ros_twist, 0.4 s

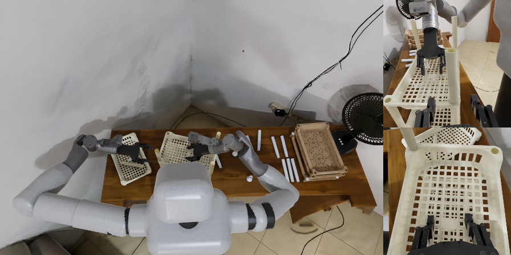R 326 -9 190, 11 73 -67, 99 -15 0, 48. L 300 176 255, -16 -97 -18, -99 16 0, 55. Camera -84 2 1246, 46 -3 -89, -3 -100 1

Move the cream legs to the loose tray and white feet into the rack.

right_twist: {linear: {x: 0.000, y: 0.000, z: 0.000}, angular: {x: 0.00, y: 0.00, z: 0.00}}
right_gripper: {position: 0.048}
left_twist: {linear: {x: -0.014, y: -0.089, z: 0.060}, angular: {x: -0.18, y: 0.02, z: -0.01}}
left_gripper: {position: 0.056}
